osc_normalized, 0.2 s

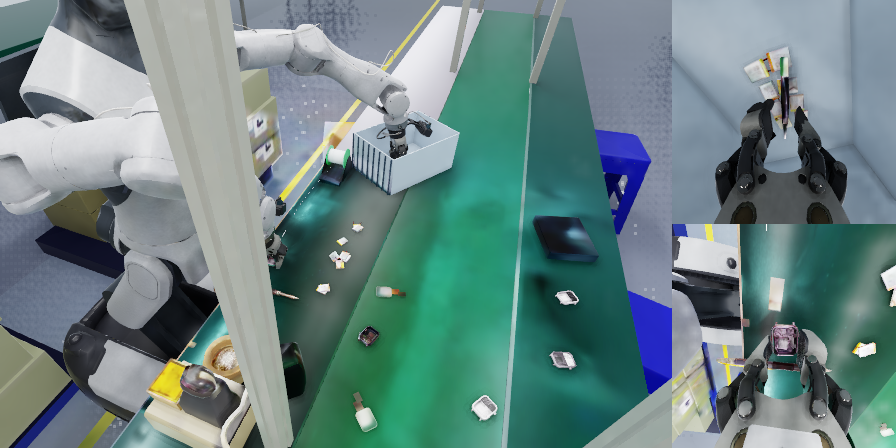R 228 52 49, -6 33 -94, 99 15 -1, 36. L 421 653 35, 18 14 -98, 57 -82 -1, 26. Camera 639 -533 803, -27 69 -67, 93 37 0

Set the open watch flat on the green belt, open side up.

[0.115, -0.012, 0.032, 0.002, -0.006, -0.104, 1.00, -0.024, -0.033, 0.147, 0.020, -0.052, -0.005, 0.53]
